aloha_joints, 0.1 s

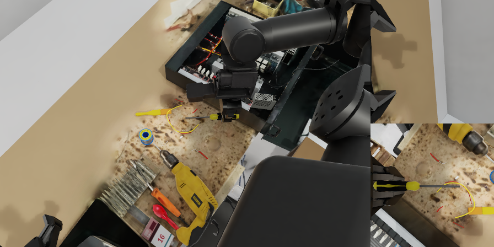R joints -14 -80 27 -125 -101 81 -27, 241 -348 101, -2 1 -100, 58 -81 -2, 21. L joints -1 13 5 -141 28 82 10, 464 220 199, 81 -13 -57, -14 -99 2, 107. Camera 152 30 819, 23 -36 -91, -84 -55 0
[-0.017, 0.228, 0.092, -2.465, 0.490, 1.430, 0.168, 1.00, -0.252, -1.391, 0.474, -2.179, -1.755, 1.420, -0.473, 0.20]

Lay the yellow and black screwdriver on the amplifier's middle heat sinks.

[-0.017, 0.228, 0.092, -2.465, 0.490, 1.430, 0.168, 1.00, -0.266, -1.576, 0.417, -2.216, -1.807, 1.365, -0.356, 0.00]
